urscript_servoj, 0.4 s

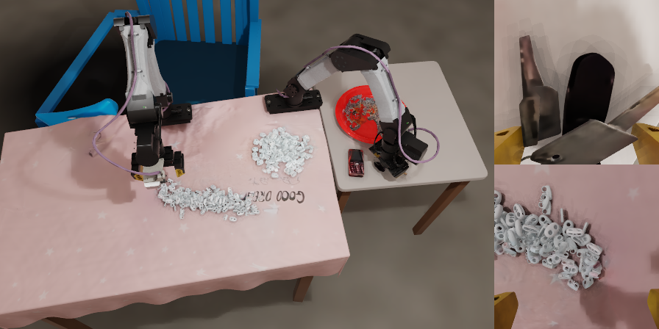R joints 0 84 59 -51 0 0, 297 -229 180, 23 0 -97, 0 -100 0, 93. L joints 41 123 71 -34 -12 -72, 265 507 33, -8 22 -97, 92 39 1, 73. Camera 933 -42 1239, -52 6 -85, 13 99 -1
servoj([0.0037, 1.4732, 1.0296, -0.8924, -0.0033, -0.0004]) # right
rq_move(3) # right
servoj([0.7176, 2.1391, 1.2425, -0.5856, -0.2176, -1.2503]) # left
rq_move(59) # left

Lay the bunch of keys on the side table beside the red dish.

rq_move(2) # right
servoj([0.7200, 2.1882, 1.2348, -0.5405, -0.2494, -1.2641]) # left
rq_move(71) # left
